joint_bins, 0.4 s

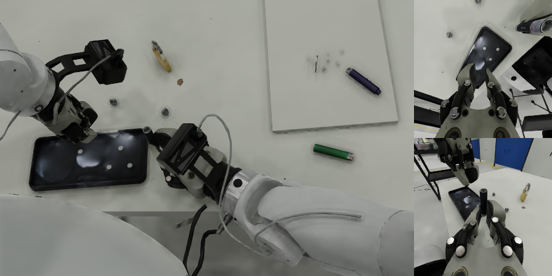R joints -46 -60 -11 -74 -40 1 -40, 388 53 70, 47 88 0, 88 -47 0, 11. L joints 13 -43 9 -102 12 7 -60, 397 165 88, 12 -14 -98, -77 -64 0, 18. Camera 3 -215 860, 44 21 -87, 12 -98 -17

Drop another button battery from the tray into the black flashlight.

128 128 128 128 128 128 128 0 135 135 131 139 142 95 138 37
